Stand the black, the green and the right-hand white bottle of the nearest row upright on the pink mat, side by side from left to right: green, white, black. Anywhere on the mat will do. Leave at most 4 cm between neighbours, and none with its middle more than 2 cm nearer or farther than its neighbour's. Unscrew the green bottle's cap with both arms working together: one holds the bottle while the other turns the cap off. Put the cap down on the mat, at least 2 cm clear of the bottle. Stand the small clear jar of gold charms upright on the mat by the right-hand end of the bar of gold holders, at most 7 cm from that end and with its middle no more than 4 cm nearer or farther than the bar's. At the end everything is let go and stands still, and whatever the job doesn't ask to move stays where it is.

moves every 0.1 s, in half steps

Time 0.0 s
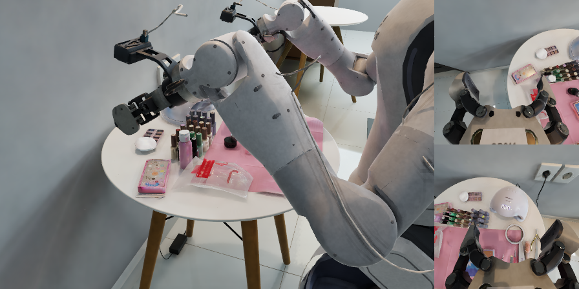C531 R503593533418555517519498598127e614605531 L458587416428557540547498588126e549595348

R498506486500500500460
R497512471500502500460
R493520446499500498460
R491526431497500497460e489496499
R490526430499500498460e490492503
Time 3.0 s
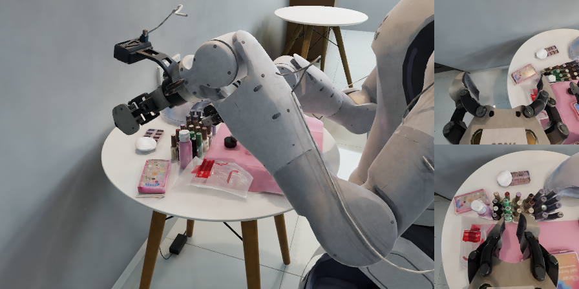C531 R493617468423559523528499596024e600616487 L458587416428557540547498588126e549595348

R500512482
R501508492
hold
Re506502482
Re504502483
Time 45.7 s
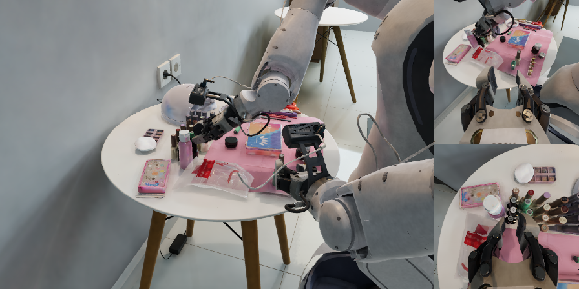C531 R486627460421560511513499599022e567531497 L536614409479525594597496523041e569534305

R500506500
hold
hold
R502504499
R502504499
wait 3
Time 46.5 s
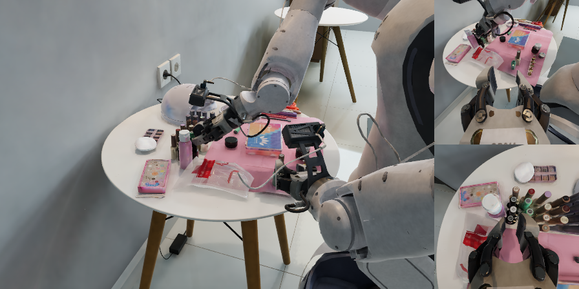C531 R486627460421560511513500599022e567532497 L536614409479525594597496523041e569534305

R500500500500500500478
R500500500500500500478
R500500500500500500487
R500500500500500500487
R500500500500500500487
R503486500
R504474499
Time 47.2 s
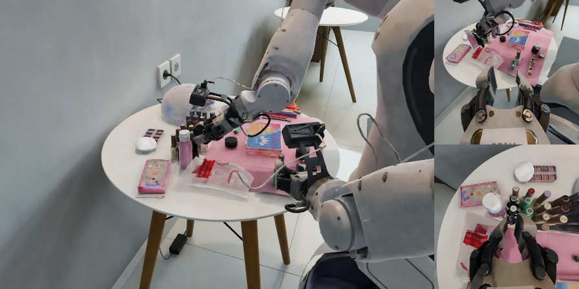C531 R487626460421560511513499599013e567530498 L536614409479525594597496523041e569534305

R522446495500492500490
R540428492498484501490
R556448489498474501490
R566478485500466500490
R549498495502478499490
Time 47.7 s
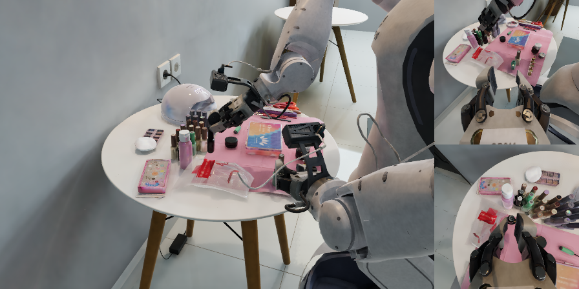C531 R499617457420560494493500600013e574518504 L536614409479525594597496523041e569534305

R547498499500480500490e520486533
R560496490500468500490e525482539
R547502497500480497490
R546500498500480500490
R560498490498468501490
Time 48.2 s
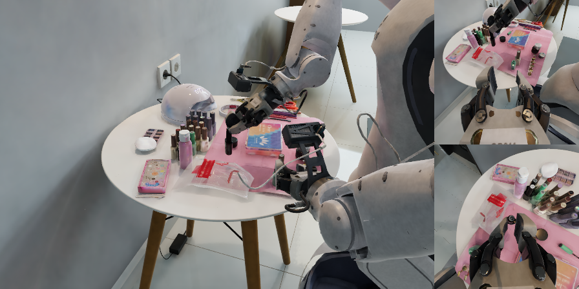C531 R511616455423559475469500595013e579514510 L536614409479525594597496523041e569534305

R545502501502480499490
R543502500502480499490
R559498489500468500490
R545502501502480499490e520492523
R544500499500480500490e518494524
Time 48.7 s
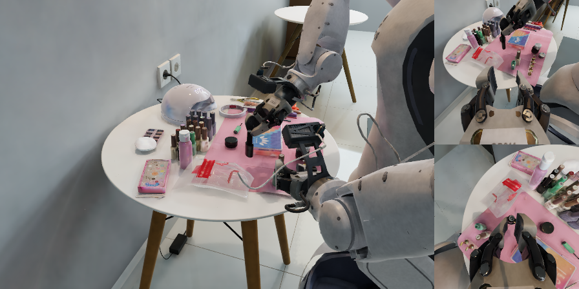C531 R524617453431560459448500585013e584510513 L536614409479525594597496523041e569534305

R559498489498470501490
R543502498502480499490
R541500499502480499490
R557498490500470500490
R543500498500480500490e514496517
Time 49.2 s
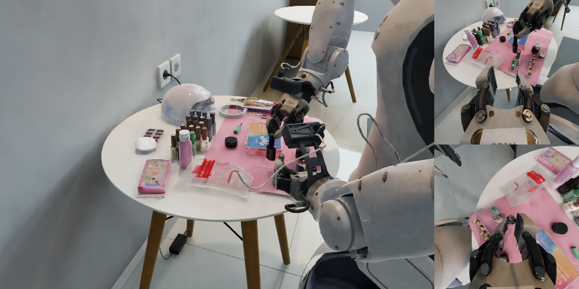C531 R537617451444560443429500570013e587508515 L536614409479525594597496523041e569534305

R531510500500486500490e504508517
R533518495500482500490
R539524496499482498490
R527518498500488500490
R513518500
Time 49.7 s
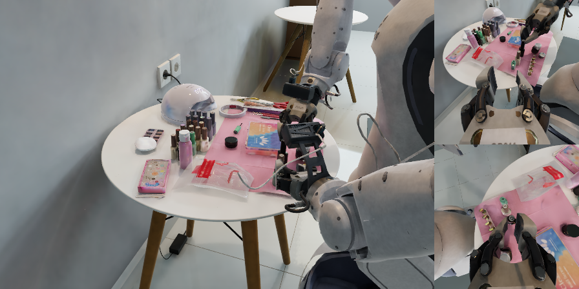C531 R544621450451560436420499560013e586510517 L536614409479525594597496523041e569534305

R503520500
R500520500
R500516500
R500514500e493518511
R498514501e493518511
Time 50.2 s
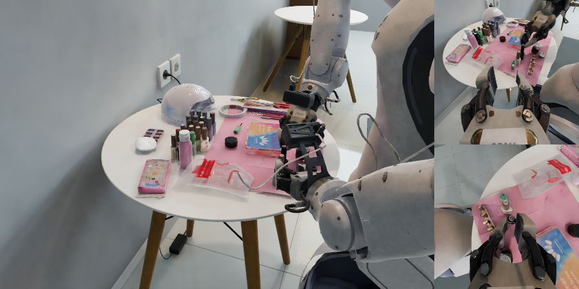C531 R544626450452560436420499560013e583514517 L536614409479525594597496523041e569534305

R497514500
R499508498
hold
hold
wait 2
R500500500500500500532
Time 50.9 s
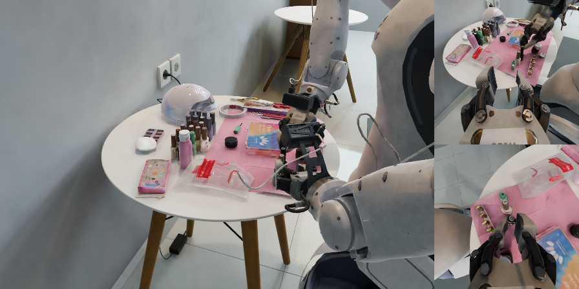C531 R544627450452560436420499560016e582516518 L536614409479525594597496523041e569534305

R500500500500502500532
R500500500500502500524
R502500499499500498506
hold
hold
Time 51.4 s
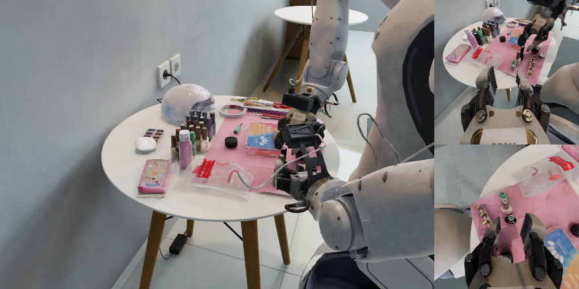C531 R544627450452560436420500560043e583515518 L536614409479525594597496523041e569534305

hold
R500488500
R500476500
R491450505
R485430510
R464422528
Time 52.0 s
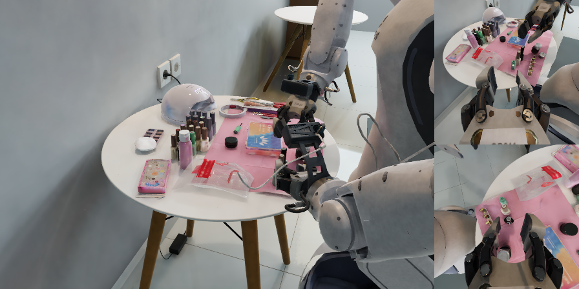C531 R543617452453560436420501560043e589508519 L536614409479525594597496523041e569534305

R450424543e567460526
R461454534e542482524
R482482513
hold
hold
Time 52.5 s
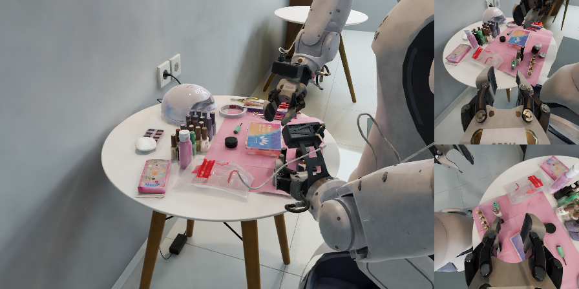C531 R537610457451560436420500560043e597504522 L536614409479525594597496523041e569534305

hold
hold
hold
hold
hold
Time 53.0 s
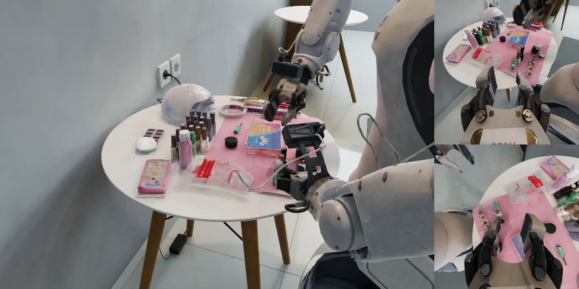C531 R537610457452560436420500560043e597504522 L536614409479525594597496523041e569534305

hold
hold
hold
hold
hold
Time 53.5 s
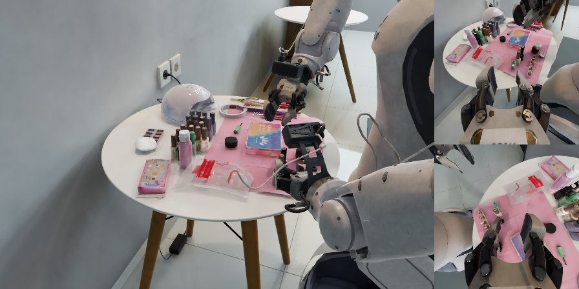C531 R537610457452560436420500560043e597504522 L536614409479525594597496523041e569534305

done
